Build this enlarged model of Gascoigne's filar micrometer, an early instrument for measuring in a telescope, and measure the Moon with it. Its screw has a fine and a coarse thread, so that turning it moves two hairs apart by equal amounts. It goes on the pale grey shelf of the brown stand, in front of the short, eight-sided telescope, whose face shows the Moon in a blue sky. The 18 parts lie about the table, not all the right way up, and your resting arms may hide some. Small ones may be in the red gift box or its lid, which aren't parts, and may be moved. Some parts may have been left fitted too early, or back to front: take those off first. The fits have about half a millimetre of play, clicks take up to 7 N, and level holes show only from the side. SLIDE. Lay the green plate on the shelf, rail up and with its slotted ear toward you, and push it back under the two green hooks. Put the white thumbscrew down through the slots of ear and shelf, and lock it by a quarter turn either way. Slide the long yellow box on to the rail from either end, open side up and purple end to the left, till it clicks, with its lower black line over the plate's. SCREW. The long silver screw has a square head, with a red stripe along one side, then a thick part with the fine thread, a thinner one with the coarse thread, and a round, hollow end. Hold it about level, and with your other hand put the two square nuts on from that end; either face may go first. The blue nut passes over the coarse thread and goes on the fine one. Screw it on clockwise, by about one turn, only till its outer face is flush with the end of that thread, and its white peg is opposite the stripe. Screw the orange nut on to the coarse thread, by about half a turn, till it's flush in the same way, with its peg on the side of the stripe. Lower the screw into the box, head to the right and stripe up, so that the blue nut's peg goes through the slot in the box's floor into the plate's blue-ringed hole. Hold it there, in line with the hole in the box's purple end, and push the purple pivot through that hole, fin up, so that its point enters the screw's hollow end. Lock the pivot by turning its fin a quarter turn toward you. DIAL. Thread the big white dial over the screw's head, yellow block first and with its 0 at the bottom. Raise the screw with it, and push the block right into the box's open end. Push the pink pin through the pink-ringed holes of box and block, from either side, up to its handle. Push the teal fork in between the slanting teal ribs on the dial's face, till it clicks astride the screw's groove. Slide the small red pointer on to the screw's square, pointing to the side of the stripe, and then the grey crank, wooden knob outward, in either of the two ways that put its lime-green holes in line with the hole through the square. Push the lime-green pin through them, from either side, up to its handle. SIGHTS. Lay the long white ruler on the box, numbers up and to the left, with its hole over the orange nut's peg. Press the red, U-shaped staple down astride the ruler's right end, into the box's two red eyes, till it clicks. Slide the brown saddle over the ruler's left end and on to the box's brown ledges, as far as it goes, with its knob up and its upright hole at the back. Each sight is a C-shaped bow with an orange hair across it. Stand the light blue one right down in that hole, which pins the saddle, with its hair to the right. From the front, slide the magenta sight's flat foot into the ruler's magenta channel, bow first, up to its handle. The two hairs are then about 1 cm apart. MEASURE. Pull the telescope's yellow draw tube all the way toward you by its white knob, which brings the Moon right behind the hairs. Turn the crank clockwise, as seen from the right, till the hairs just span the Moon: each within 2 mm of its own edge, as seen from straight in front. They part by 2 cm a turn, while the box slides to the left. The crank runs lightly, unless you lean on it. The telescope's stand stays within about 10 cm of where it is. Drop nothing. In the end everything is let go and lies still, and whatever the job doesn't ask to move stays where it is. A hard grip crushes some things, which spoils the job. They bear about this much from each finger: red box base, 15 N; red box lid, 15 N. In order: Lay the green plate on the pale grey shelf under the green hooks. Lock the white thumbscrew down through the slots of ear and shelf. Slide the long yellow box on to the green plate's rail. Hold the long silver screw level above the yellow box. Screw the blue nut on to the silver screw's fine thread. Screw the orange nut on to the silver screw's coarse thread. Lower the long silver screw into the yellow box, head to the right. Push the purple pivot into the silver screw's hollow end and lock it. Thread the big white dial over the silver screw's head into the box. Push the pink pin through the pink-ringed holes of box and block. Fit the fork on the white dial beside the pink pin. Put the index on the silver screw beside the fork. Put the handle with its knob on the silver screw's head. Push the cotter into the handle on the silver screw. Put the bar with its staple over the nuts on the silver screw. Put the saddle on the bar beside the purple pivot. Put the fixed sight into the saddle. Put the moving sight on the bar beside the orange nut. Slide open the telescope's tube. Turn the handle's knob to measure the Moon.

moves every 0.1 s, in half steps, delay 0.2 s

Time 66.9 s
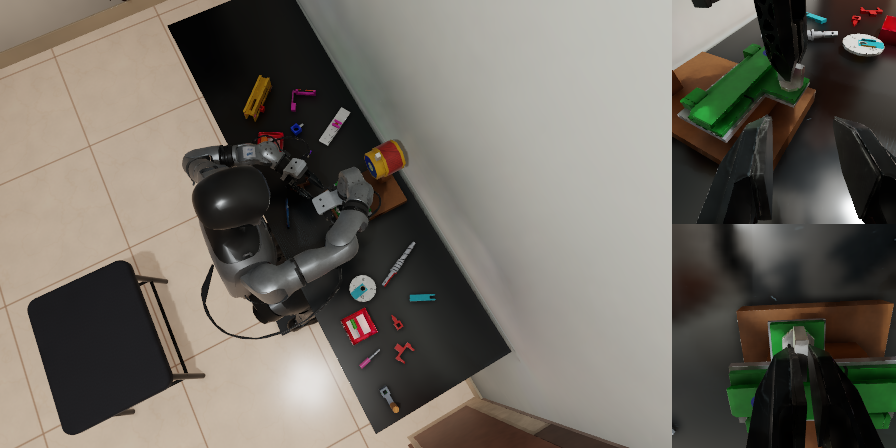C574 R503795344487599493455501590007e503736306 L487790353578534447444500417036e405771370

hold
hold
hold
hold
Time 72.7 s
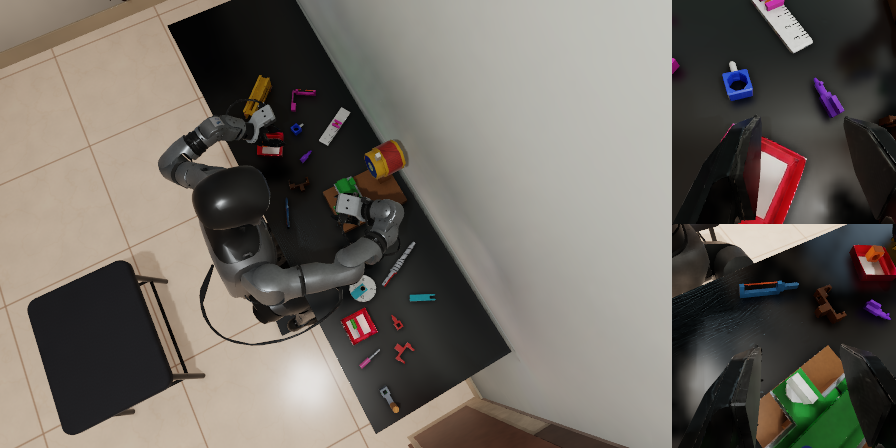C574 R497782341424558528519479596047e507744294 L459795401572566519540483410049e392762365

R496494499503510515500 L478502534496482507500
R496496499502510517500 L478502534496480507500
R496494499502510517500 L479500532498482506500
R496494499502512517500 L478500531496482507500
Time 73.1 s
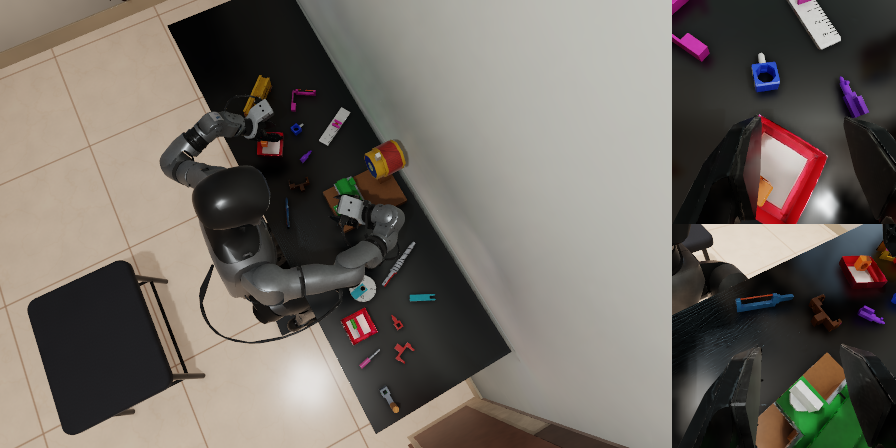C574 R496781341421551533526480594047e508744292 L456796406567570525549484414049e393762366

R496494499502512517500 L478500534496482507500
R496494499503512518500 L478500534496480507500
R494496501503512518500 L476502532496480507500
R496494499503510515500 L479502529496482507500
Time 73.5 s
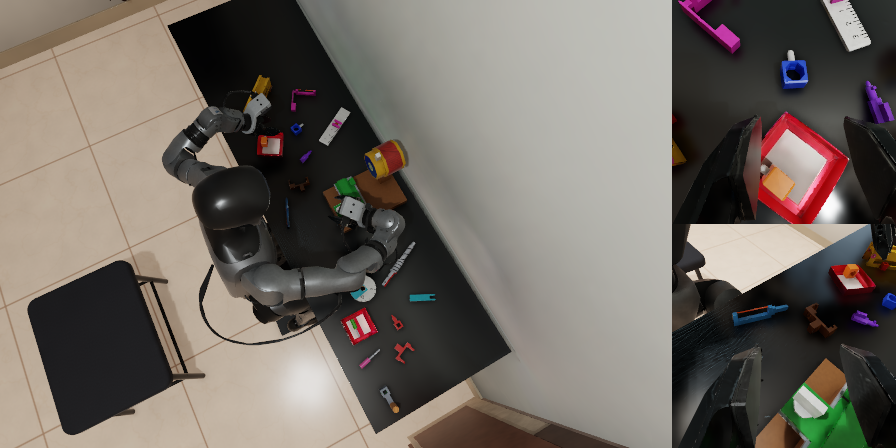C574 R496780340418542540535482592047e508745289 L452796412560573531559485421049e395762369

R496494499503510515500 L478500531496484507500
R496494499503510518500 L478500531498482506500
R496494499503512518500 L478500534498480506500
R496492499503512518500 L479500532496480507500
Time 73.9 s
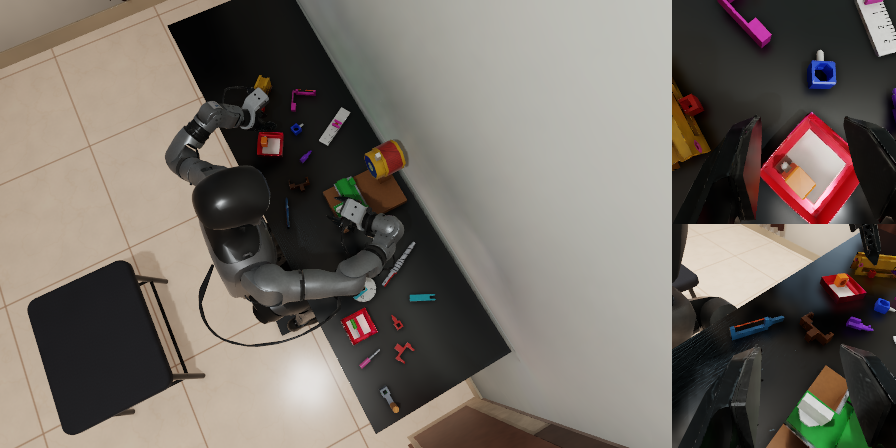C574 R495779340418535544542484590047e508746287 L450797416554576535566487426049e396762370

R496492499502512517500 L479502529496482507500
R494494501502510517500 L479500529496484507500
R494494501502510517500 L478500531496482507500
R496494499503512518500 L479500532496482507500
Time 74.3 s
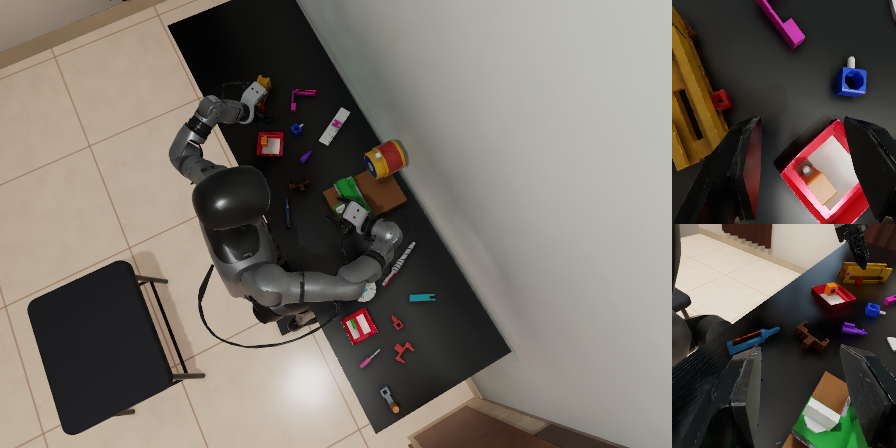C574 R495778340418528551549488586047e508747284 L447797421547579539574489434049e398762373

R496492499503512518500 L476502529496482507500e504482514
R496492499503510515500 L479502526496484507500e501478514
R497492500503510515500 L483500527498484506500
R496494499503510518500 L484502529496482505500
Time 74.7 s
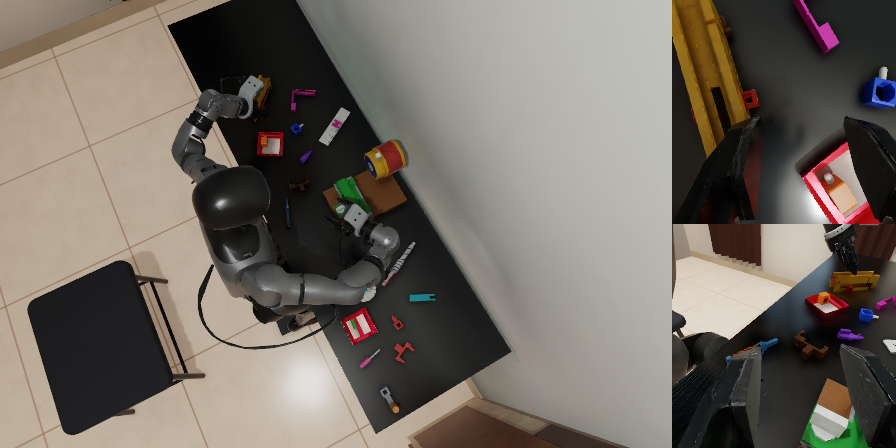C574 R495777340420519556556492583047e508748282 L443797426539582543581492442049e400761375

R496494499503512518500 L480502530498482506500
R496492499503512518500 L478502531496482507500
R497492497503510515500 L479502526496484507500
R496494499502510517500 L480500528496482507500
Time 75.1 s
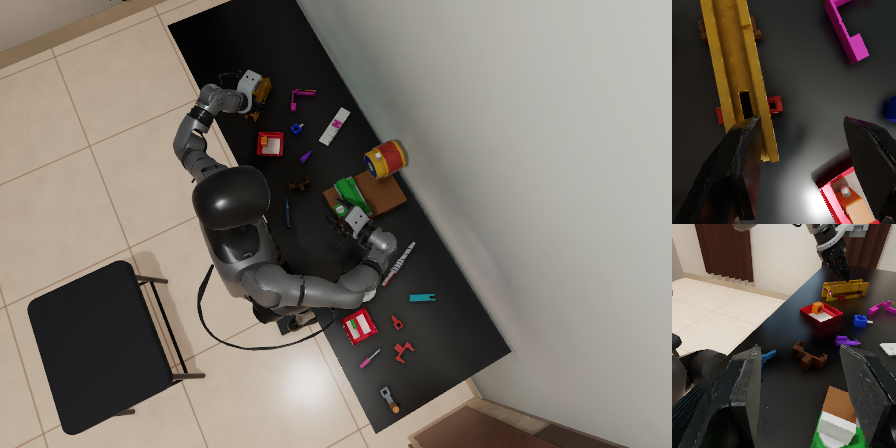C574 R494776339422512561561496579047e508749280 L440798431532583545587494450049e402758378

R496494499502510517500 L479502526496482507500
R496494499502510517500 L480502528496484507500e513478516
R496494499503510515500 L481502523496486507500e510476513
R496494499504508514500 L485500524498486506500
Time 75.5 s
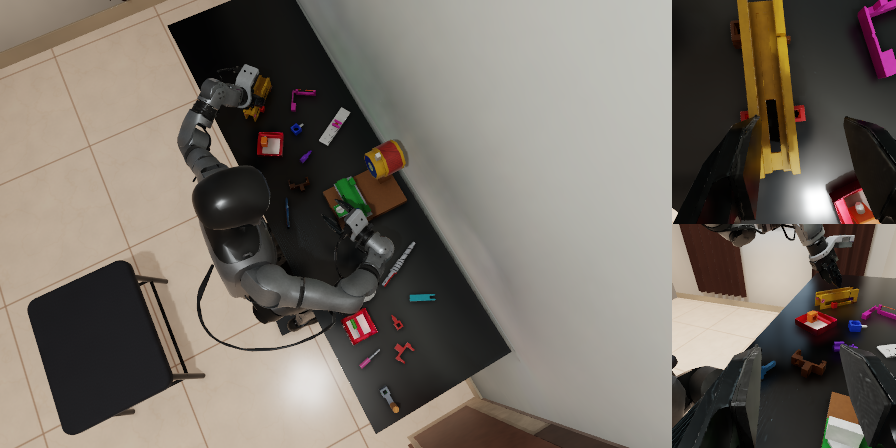C574 R494775339425505566566501575047e508749277 L437798436524585547591497459049e405757380

R496494499503508513500 L486502520499488504500
R497494500504504508500 L490498515499492504500
R495492496503512518500 L492496509
R494490495504520529500 L496494505
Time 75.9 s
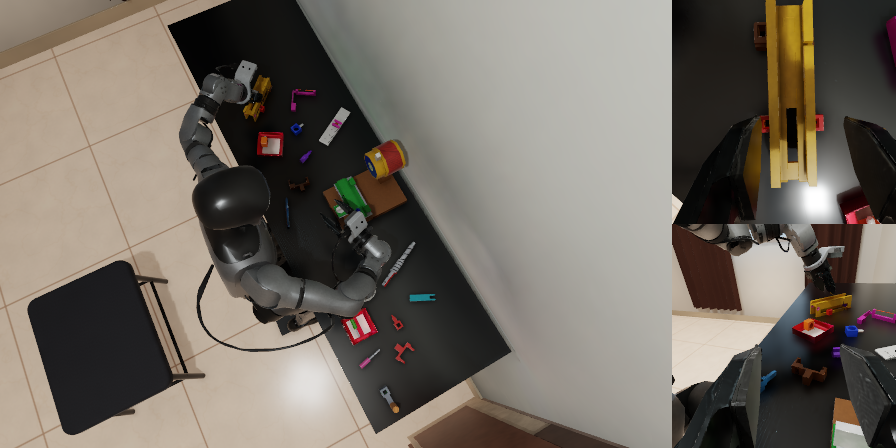C574 R494775339428499570570505571047e507750275 L435799439518587547594499466049e407754382

R491484495505524538500e483526458 L496496502
R491482498507524536500e482528459 L497496503
R493484499507514523500 L497494503
R490484500506510521500 L500496503
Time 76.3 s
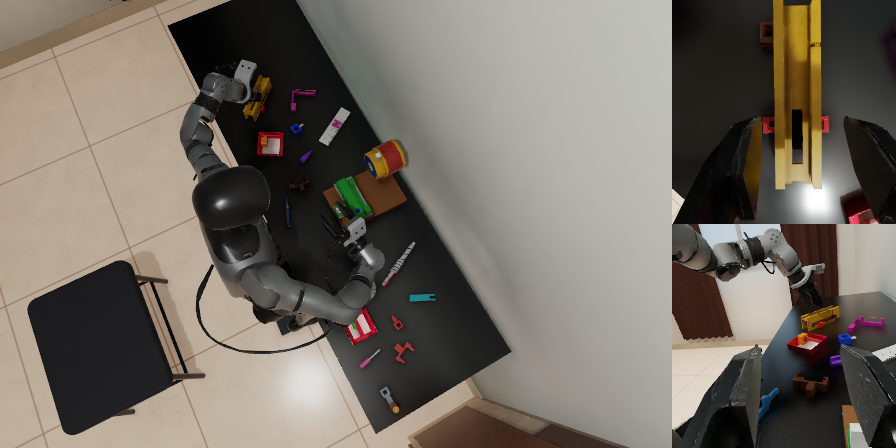C574 R494774338440487579577517562047e506753270 L434799440516587547594500467049e407754383

R490488497505514522500
R491488495505516525500
R493486496507516523500
R493486496505516525500
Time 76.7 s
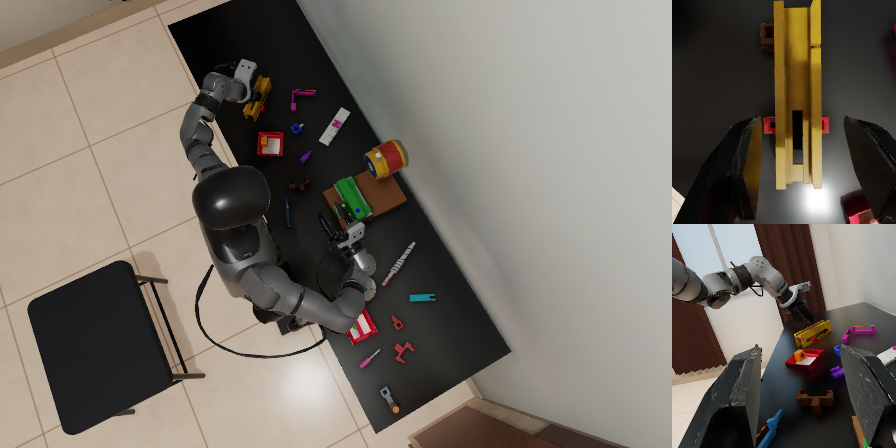C574 R493772338450478584579527555047e503755266 L434799440516587547594500467049e407754383

R493486496505516525500e479522472
R494486495504516527500e474522471
R490484497505514525500
R488482496507514523500
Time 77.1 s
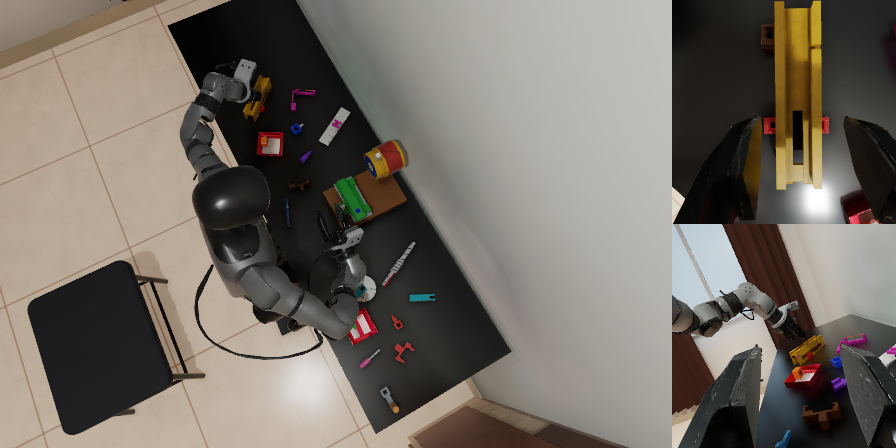C574 R493771338464470588580539546047e501757263 L434799440516587547594500467049e407754383

R487486494507514523500
R489486494507516523500
R489484494507516523500
R491488495505510517500
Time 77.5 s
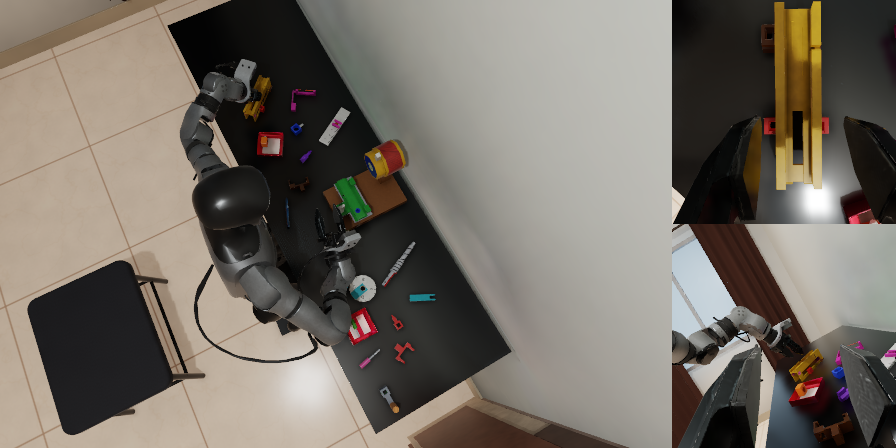C574 R492769337478464591578549539047e498760259 L434798440516587547594500467049e407754383

R490490497504502508500
R491496498e489508491
R490498497e489508491
R491496498
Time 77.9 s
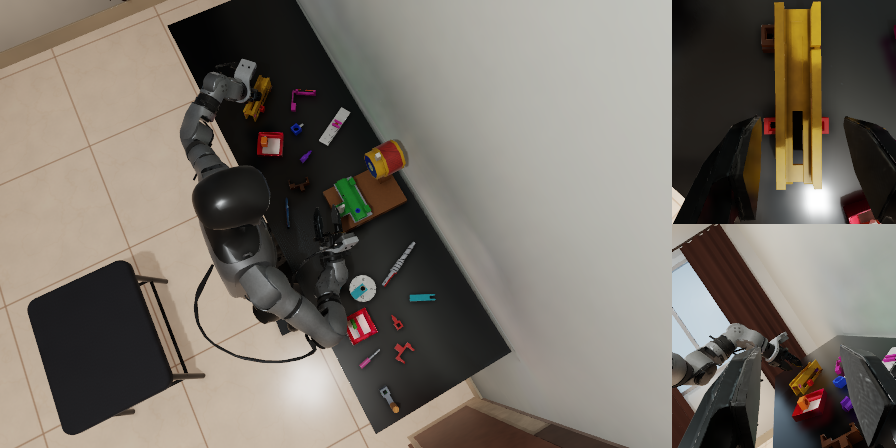C574 R492768337486461591576555535047e496761258 L434798440516587547594500467049e407754383

R488496498
R488496498
R491498498
R496498499
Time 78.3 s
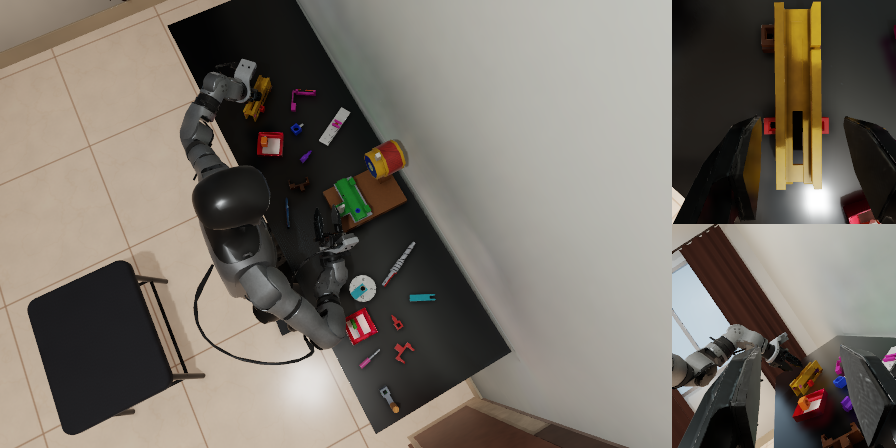C574 R492768337486461591576555535047e495762257 L434798440516587547594500467049e407754383

hold
hold
hold
hold
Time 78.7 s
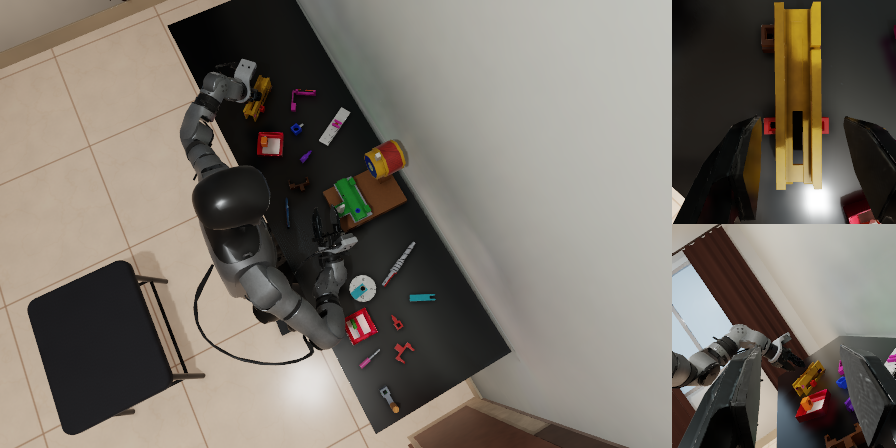C574 R492767337486460591576555536047e495762257 L434798440516587547594500467049e407754383

L501518506
L504532511
L501538514
L498536509
L496532507500498500500
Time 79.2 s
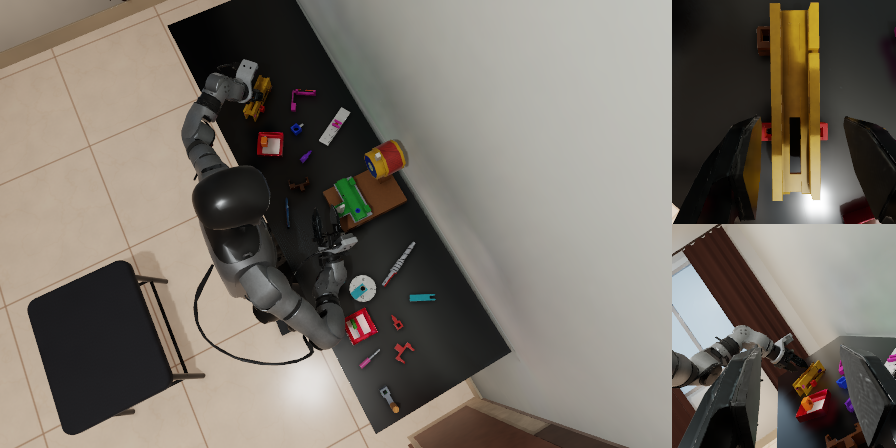C574 R491767337486460591576555536047e495762257 L435801441517586547594500467049e408754383

L499526507
L499522507
L501518506
L499518504
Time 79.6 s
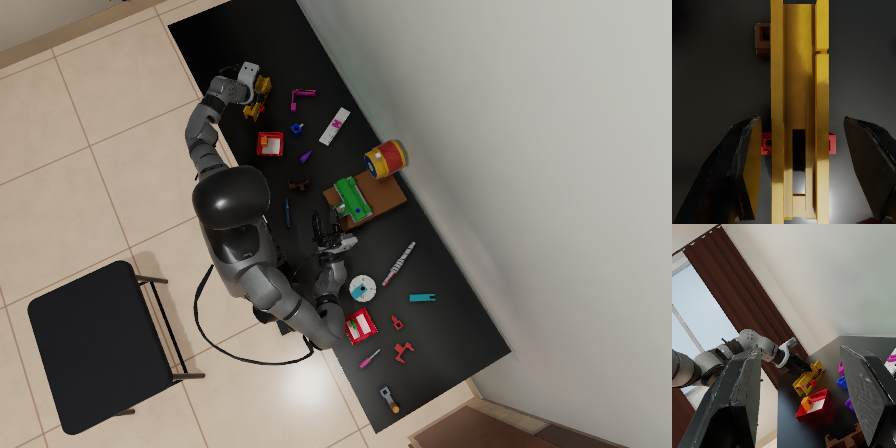C574 R491767337486460591576555536047e495762257 L435806443517586548595499468049e411756384

L500516503
L499516504
L499516502
L497512500
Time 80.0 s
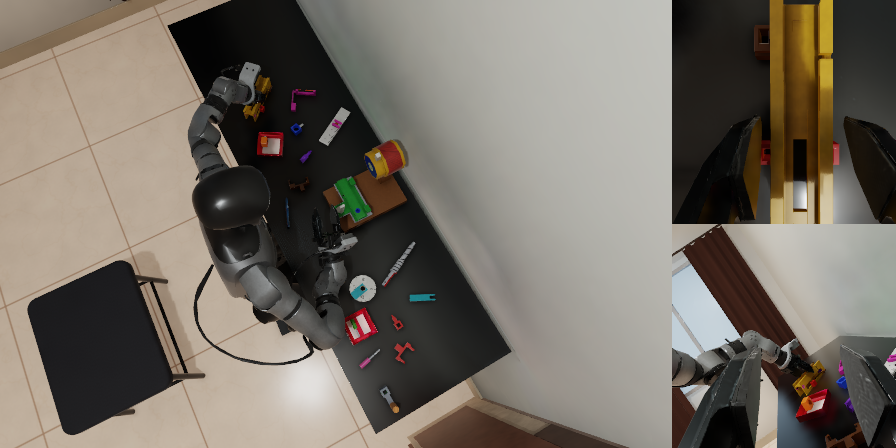C574 R491767337486460591576555536047e495762257 L436807444517586548595499468049e412756384

L498508499
L500506500
L500504500
L501504498
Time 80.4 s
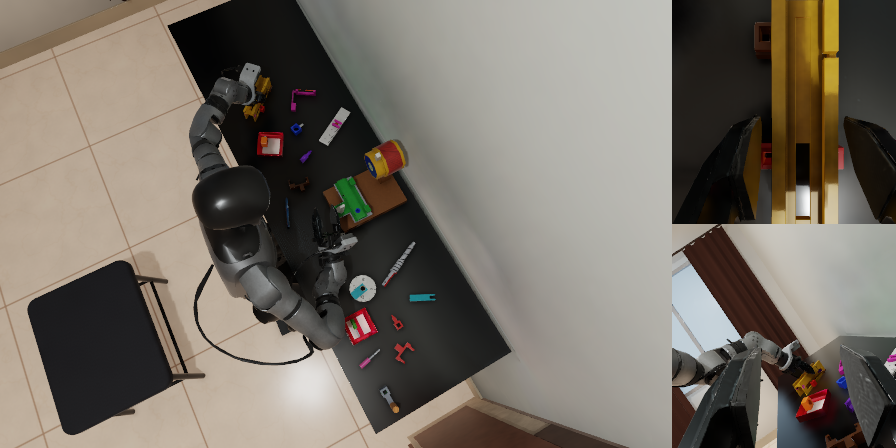C574 R491767337486460591576555536047e495762257 L436809444517586548595500468049e413756384

hold
hold
hold
hold
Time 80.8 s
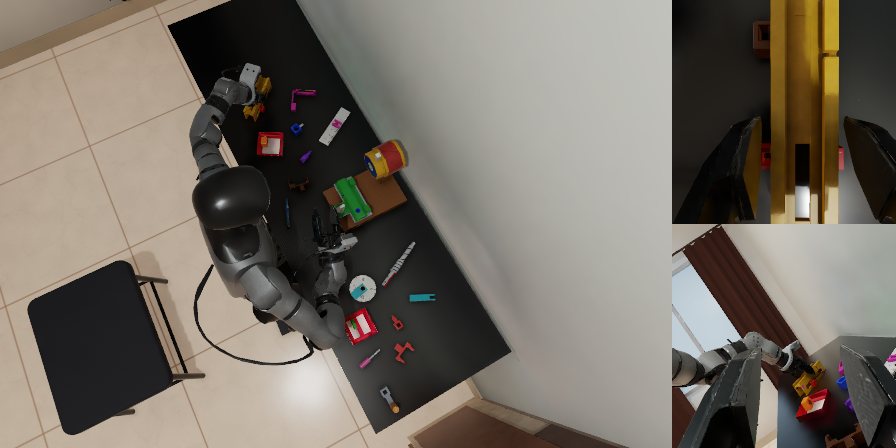C574 R491767337486460591576555536047e495762257 L436809444517586547595499468049e413756384

L500500500500500500460
L500500500500500500460
L500500500500500500464
L500500500500500500466
L500500500500500500466
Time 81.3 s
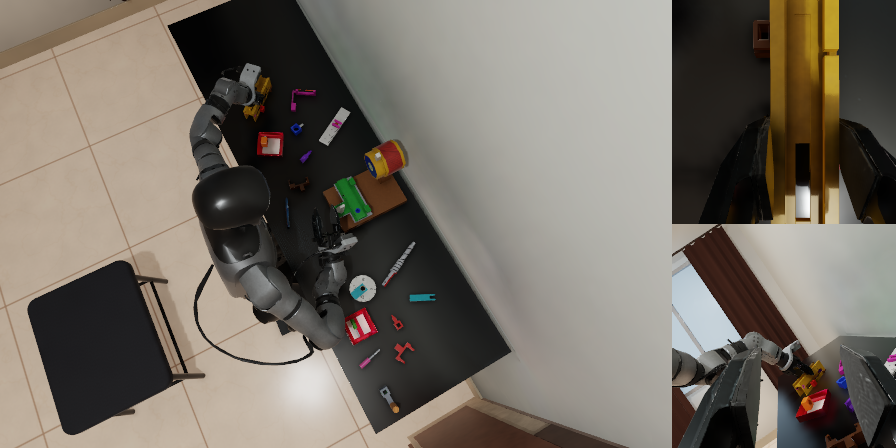C574 R491767337486460591576555536047e495762257 L436809444516586547595500468035e413756384

L500500500500500500466
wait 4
L500470500
L500440500
L508422491499504494490
L523414491503510484490
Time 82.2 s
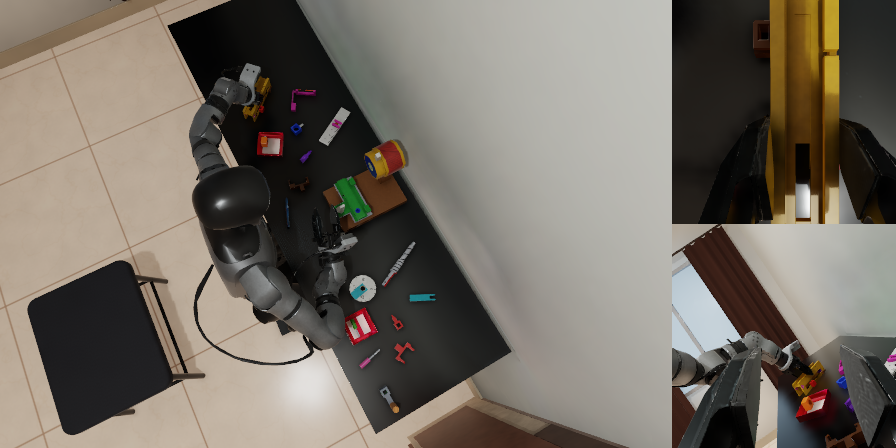C574 R491767337486460591576555536047e495762257 L434807443514588545595502468035e412755384

L538432469499520473490
L545444457498526467490
L556452447496530461490
L560454446494532459490
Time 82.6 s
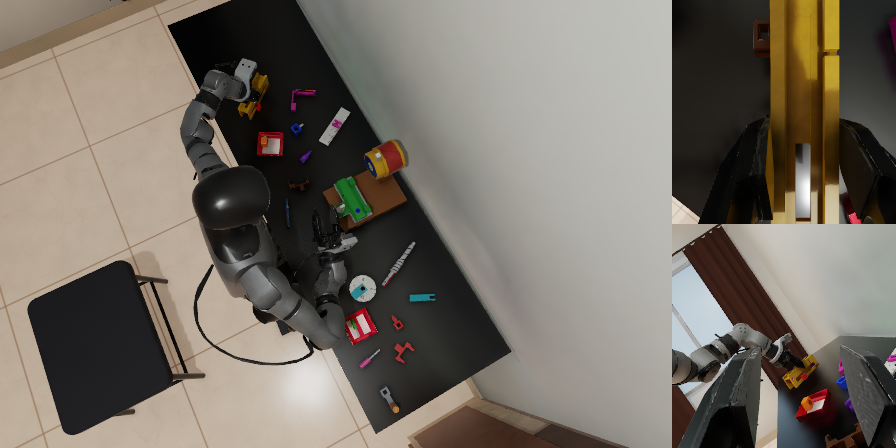C574 R491767337486460591576555536047e495762257 L435799439522588542592495462035e408752383

L558454444494532459490
L555456442494532459490
L554456441494532459490
L552456439494534459490
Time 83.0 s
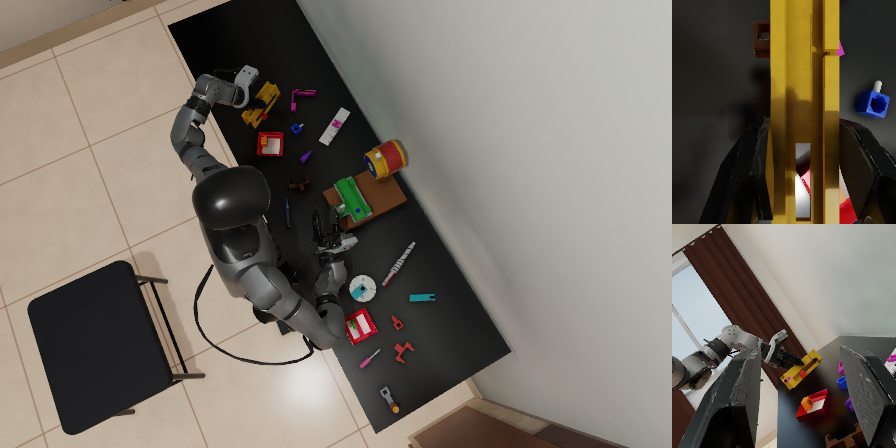C574 R491767337486460591576555536047e495762257 L442795428545584531581475447035e402753379

L551456441494534459490
L547458443496532461490
L545458444496530461490
L545460441494530459490
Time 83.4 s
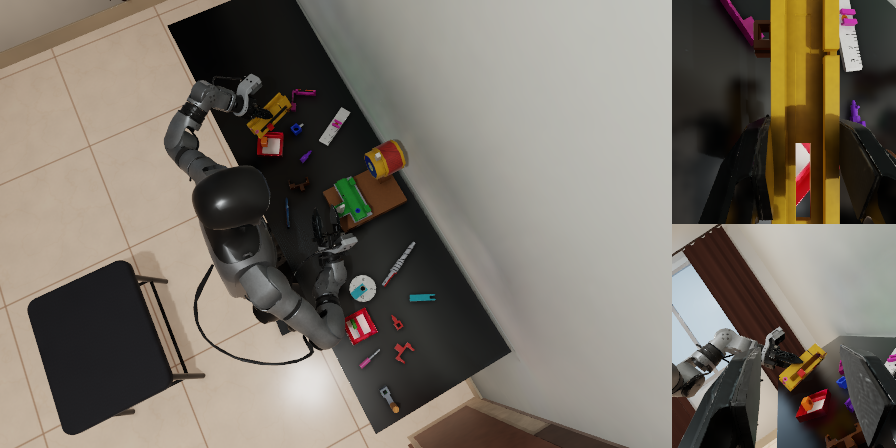C574 R491767337486460591576555536047e495762257 L450790417566574515563456436035e398754376

L544460440493532461490
L542462439493532461490
L540464435492532462490
L539466436492532462490
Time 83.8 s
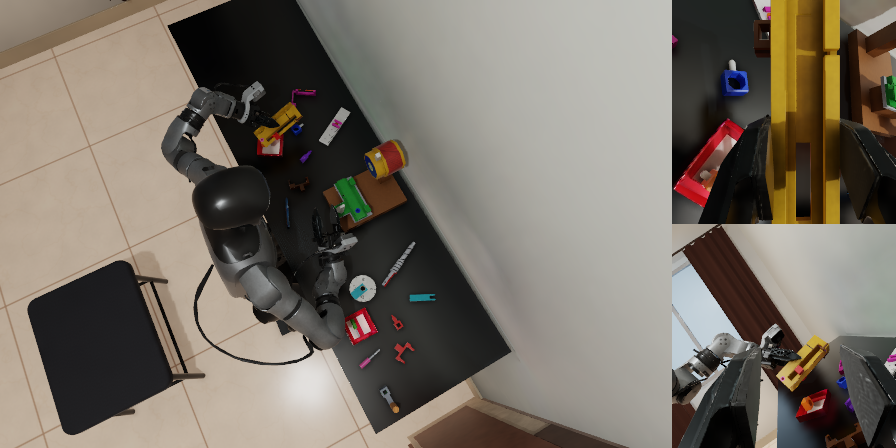C574 R491767337486460591576555536047e495762257 L457786406581558498540442429035e396756373

L540464435492532462490
L540462435493532461490
L537464432490532461490
L537464432490532461490
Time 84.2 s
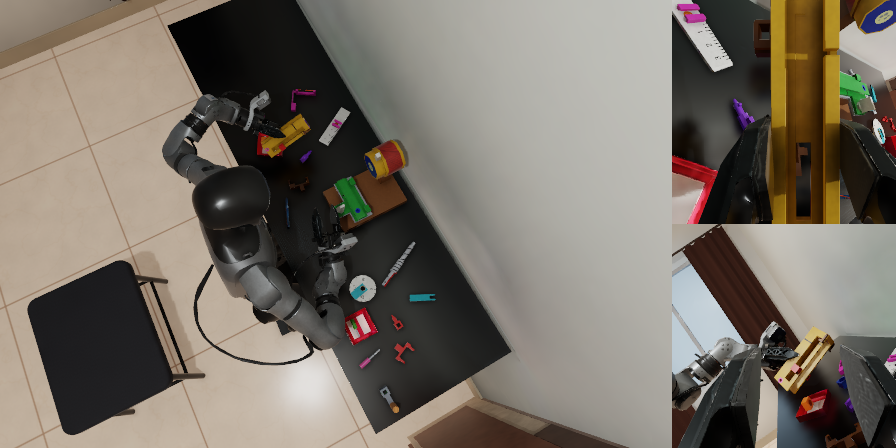C574 R491767337486460591576555536047e495762257 L464782395589541480515433427035e396758372

L536464434490532461490
L534464433490534461490
L534464433489534463490
L533466431489534463490
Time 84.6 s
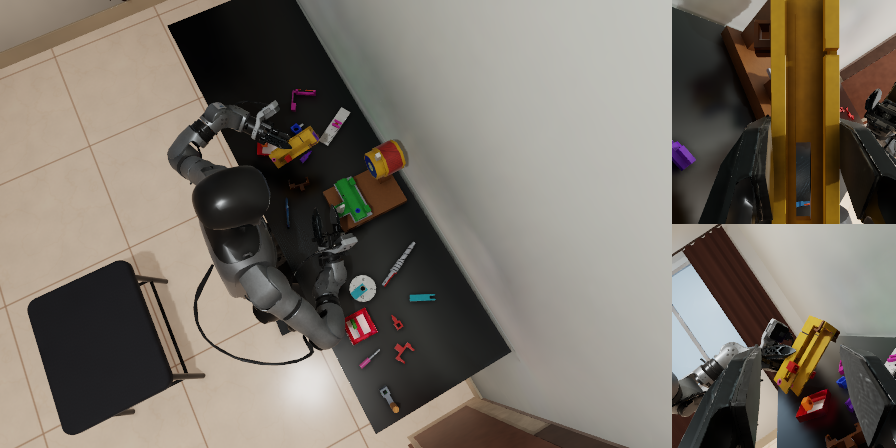C574 R491767337486460591576555536047e495762257 L470777384590521461487429431035e398763372

L531466430489532463490
L531466430489532463490
L530466432489534463490
L530466432488534461490
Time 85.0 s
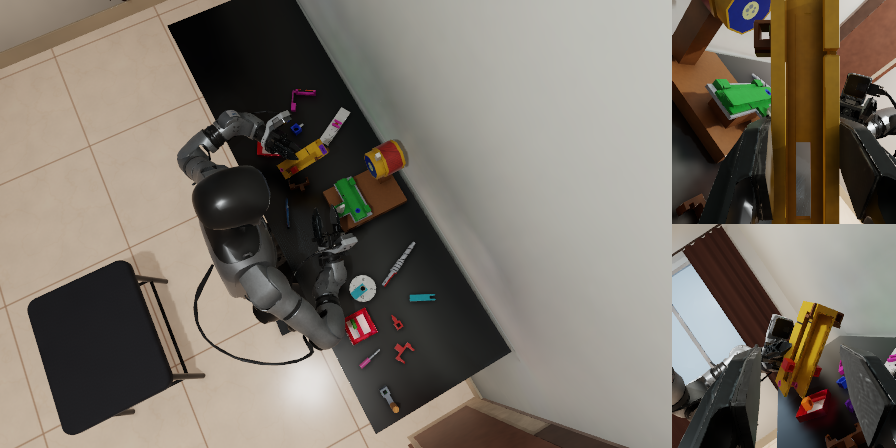C574 R491767337486460591576555536047e495762257 L477773373583502444461430440035e403768372

L527468432488534464490
L524472439487530469490
L517478454491524477490
L510486462491514482490
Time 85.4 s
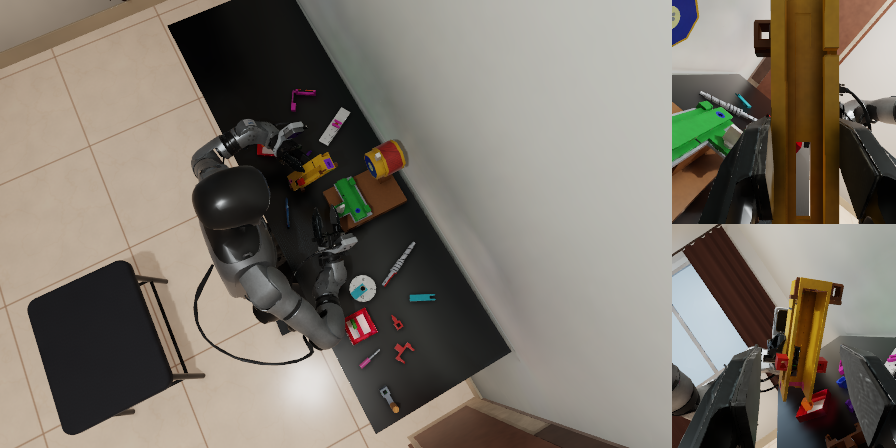C574 R491767337486460591576555536047e495762257 L483768361569483430437438453035e410773372

L509490466494508488490
L509488466494508488490
L508484471496508489490
L506484474496506489490
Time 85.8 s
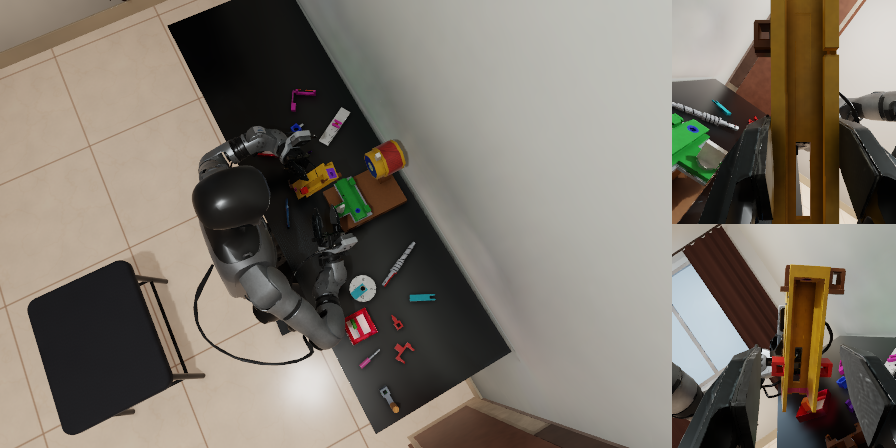C574 R491767337486460591576555536047e495762257 L485768354562476425430441460035e415777371

L504484480496504492490
L504484483498504490490
L503484484498504490490
L504484483495504491490
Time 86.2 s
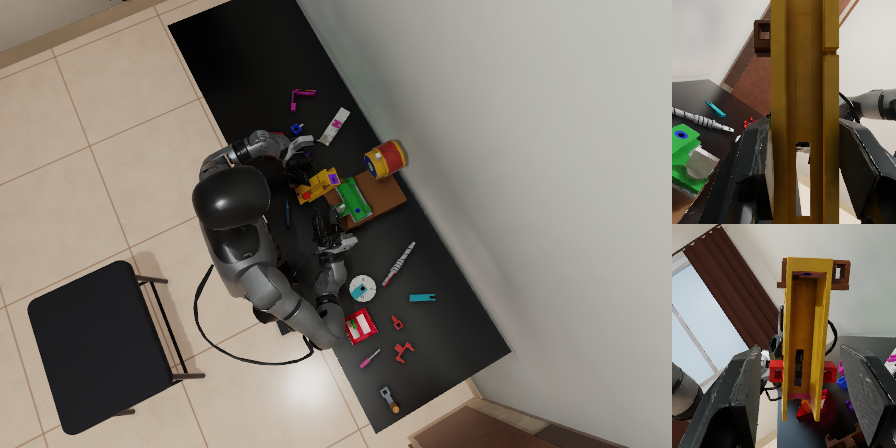C574 R491767337486460591576555536047e495762257 L487768352561475424428442462035e416778370

L502484481495504491490
L501484486496504492490
L500484490498504490490
L499484494496504492490
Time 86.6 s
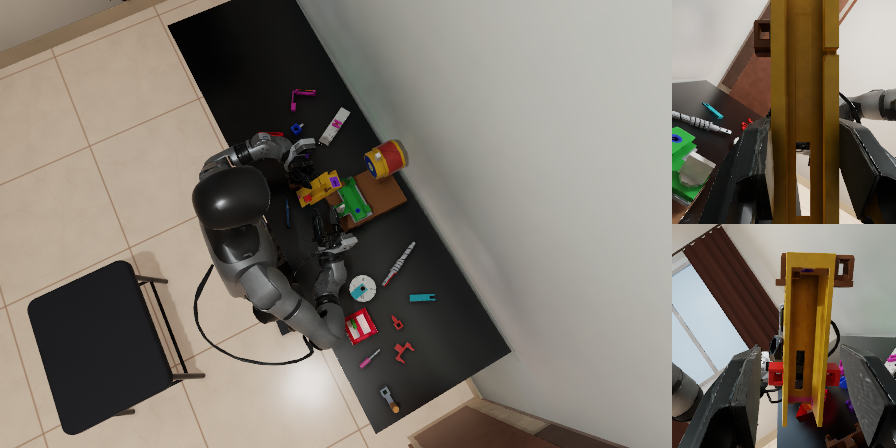C574 R491767337486460591576555536047e495762257 L487768350560474424427442462035e417779370

L499484494496504492490
L497484495495504493490
L497484495496502492490
L498486496497502495490
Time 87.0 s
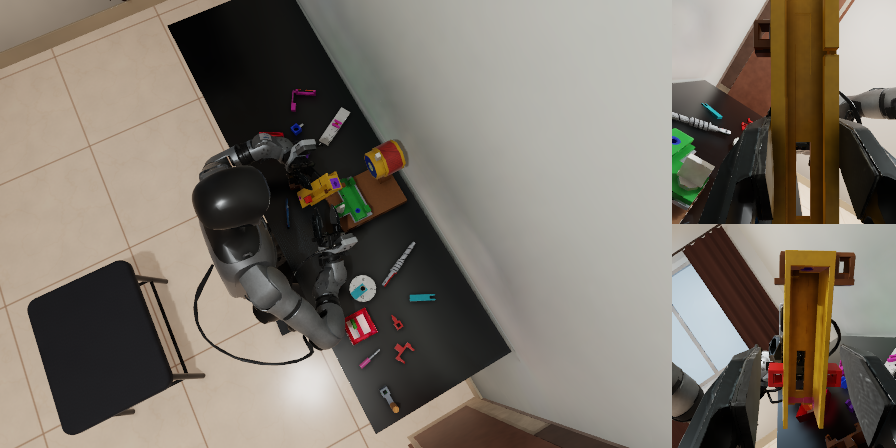C574 R491767337486460591576555536047e495762257 L488768349559474424427443463035e417779370

L497488497497502495490
L498494499
hold
hold
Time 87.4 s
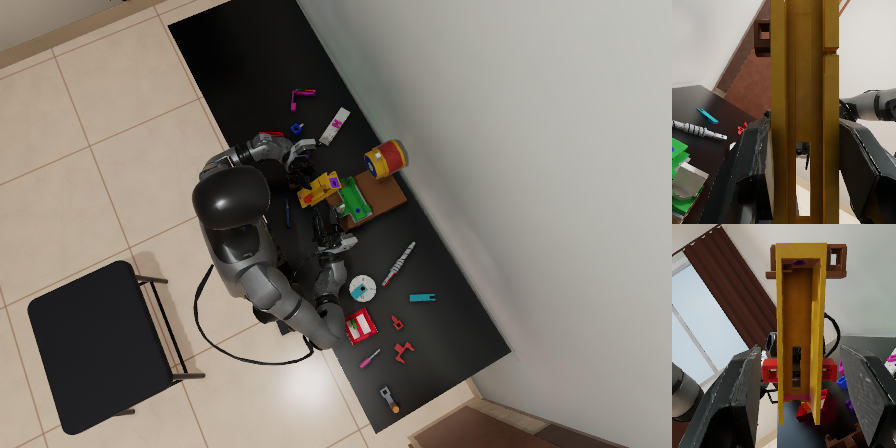C574 R491767337486460591576555536047e495762257 L487766349558471424425444464035e417779369

hold
R498496509
R497494516
R495490522
R495490522503500500500
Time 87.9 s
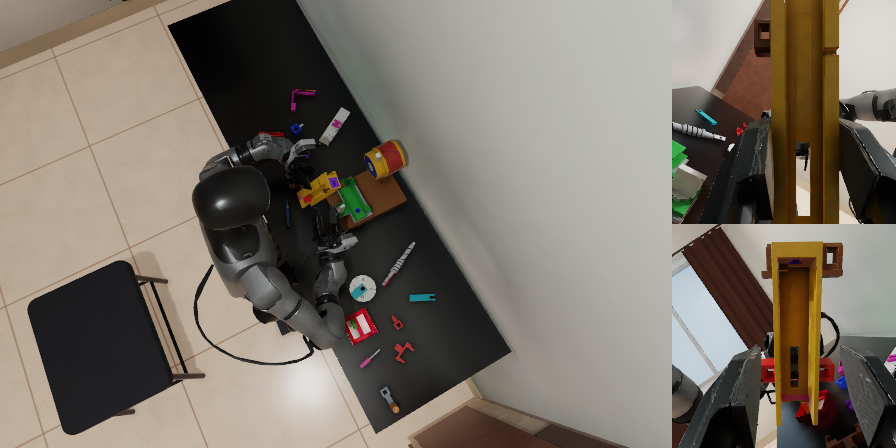C574 R492767337487460591575555535047e495763257 L487766349558471424425445464035e417779369

R495490519
R497492516
R500492513
R497492513
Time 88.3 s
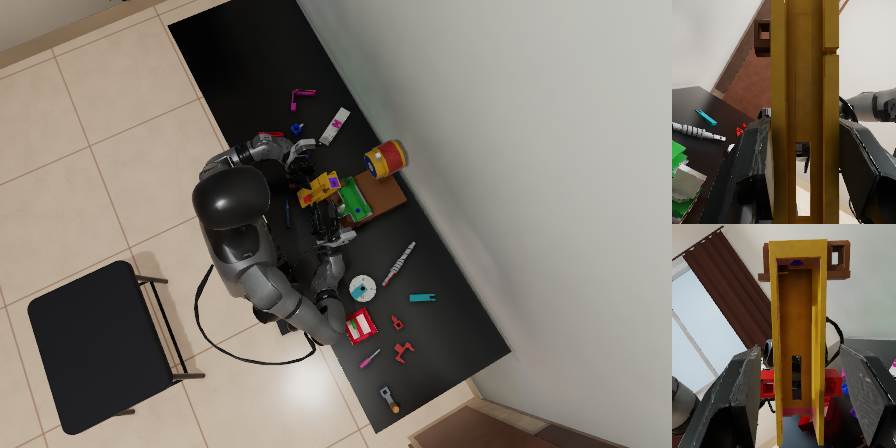C574 R491766341487459591575556535047e495764260 L487766349557471424425445464035e417779369

R497492513
R497492513
R497492510e496508502
R497492510e494508501
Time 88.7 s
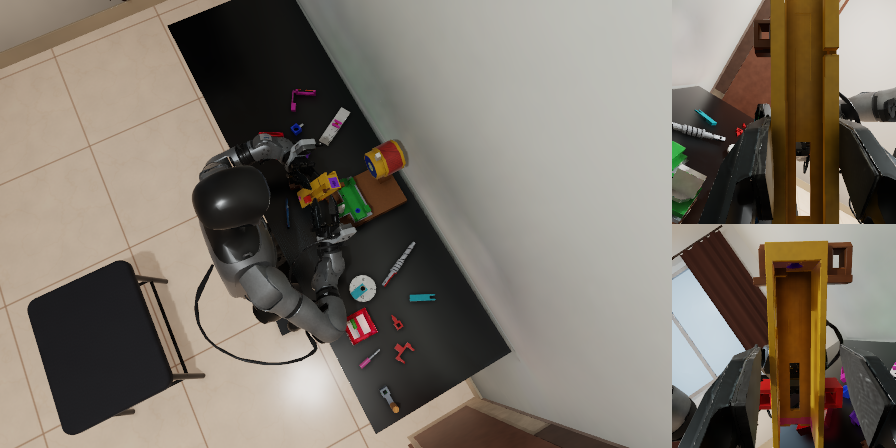C574 R491765343488460591575556535047e496764261 L487766349557471424425445464035e418779369

R497492510
R498492509
R496494507
R498492509
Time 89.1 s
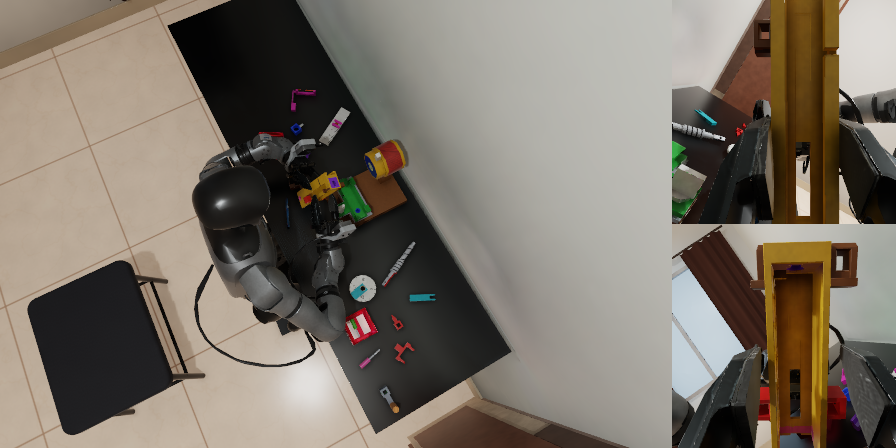C574 R491764345488460591575556535047e495765262 L487766349557471424425445464035e418779369

R497492510
R497492510
R497492510
R497492510
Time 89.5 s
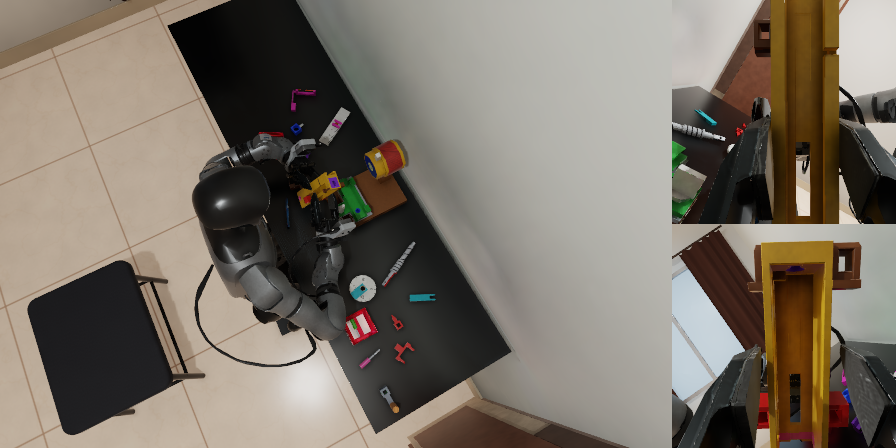C574 R490764346488460591575556535047e496765263 L487766349557471424425445464035e418779369

R497492510
R498494506
R497494503
R499494502
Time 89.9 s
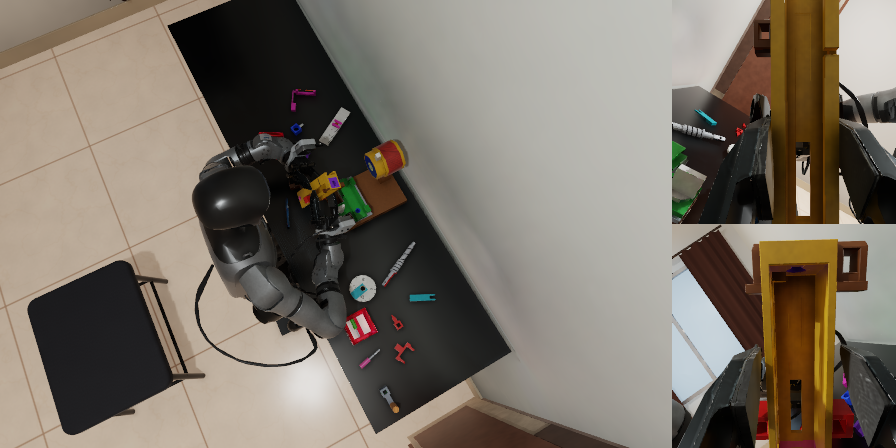C574 R490763347488460591575556535047e496766264 L487766349557471424425445464035e418779369

R499494502
R499494502
hold
hold
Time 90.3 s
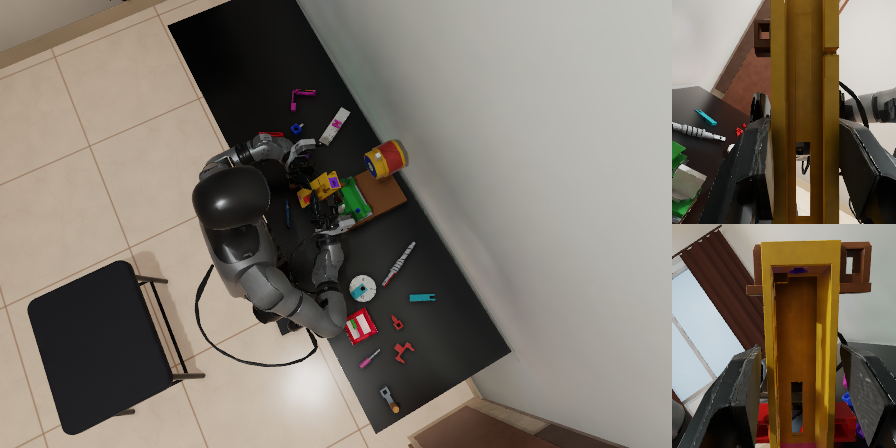C574 R490763348487460591575556535047e496766264 L487766349557471424425445464035e418779369

hold
R500500500500498500460
R500500500500498500460
R500500500500498500466
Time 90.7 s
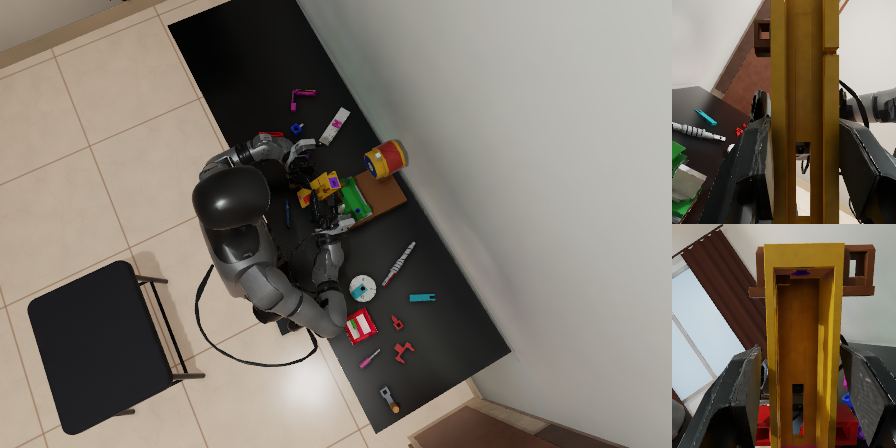C574 R490763348487460591575555536041e496766264 L487766349557471424425445465035e418779369

R500500500500500500466
R500500500500500500466
hold
hold
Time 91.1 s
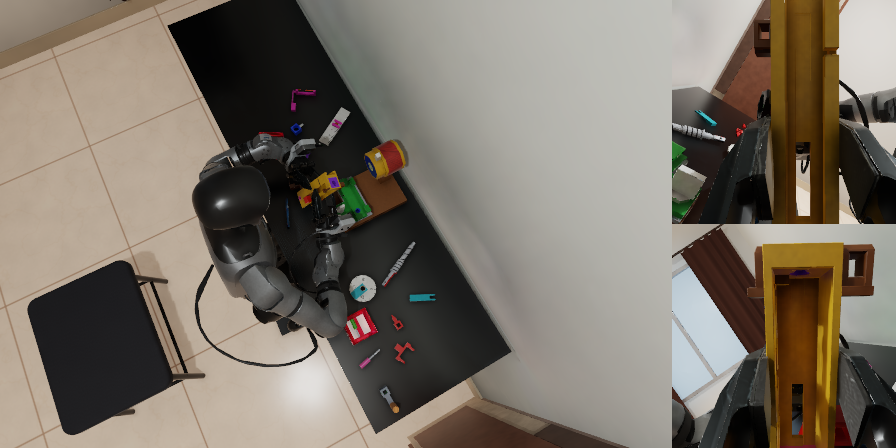C574 R490763348487460590576555536035e496765264 L487766349557471424424445464035e418779369

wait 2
L500500500500500500514
L500500500500500500512
L500500500500500500510
R504494498 L499504502
R504494498 L499504502
R504494498 L500504500
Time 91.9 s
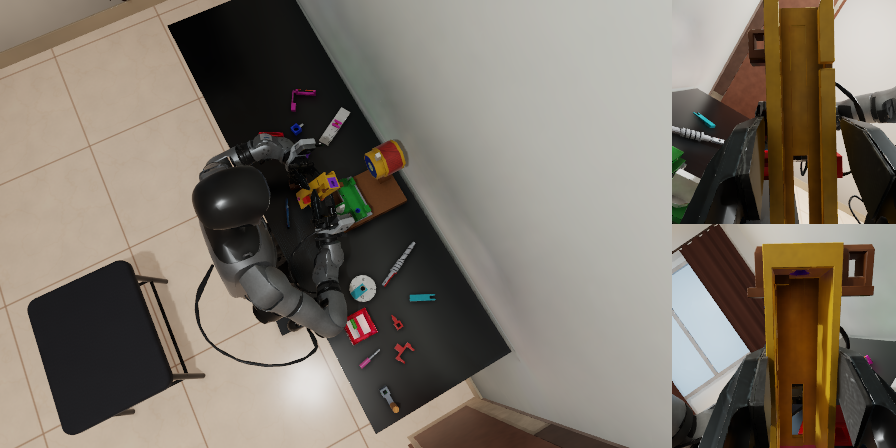C574 R489764348486461591575556536035e496765264 L487765348557470423424446465045e418779369

hold
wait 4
L483510525
L469516542
L465518552
